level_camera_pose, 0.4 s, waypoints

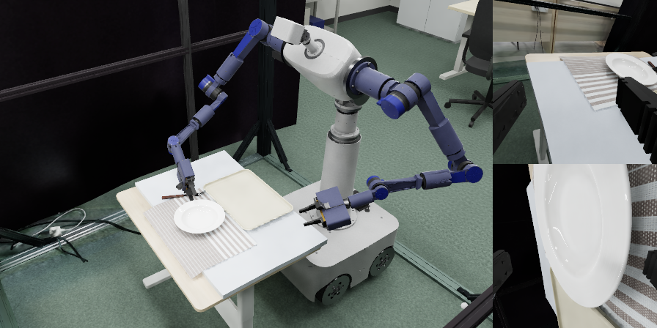R -231 1235 1556, 36 51 -79, -20 86 46, 82. L 212 1093 1258, -94 31 -11, -18 -23 95, 52. Camera 1302, 0 56 83, 100 0 0
R442809639536551421480586546082 L553773564406531489482477595052

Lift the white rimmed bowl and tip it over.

R444811634535551421480586547082 L549774566404528504496471596050
